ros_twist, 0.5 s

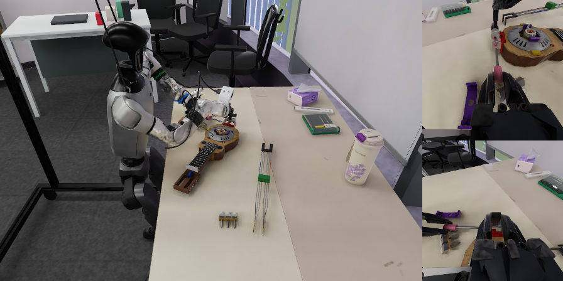R 355 152 111, 40 77 -50, 89 -46 0, 16. L 250 208 52, 77 -41 -49, -47 -88 0, 15. Camera 257 -963 768, 1 81 -59, 100 -2 0

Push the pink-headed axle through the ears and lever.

right_twist: {linear: {x: -0.001, y: 0.000, z: -0.021}, angular: {x: 0.00, y: 0.00, z: 0.00}}
right_gripper: {position: 0.000}
left_twist: {linear: {x: 0.000, y: 0.000, z: 0.000}, angular: {x: 0.00, y: 0.00, z: 0.00}}
left_gripper: {position: 0.000}
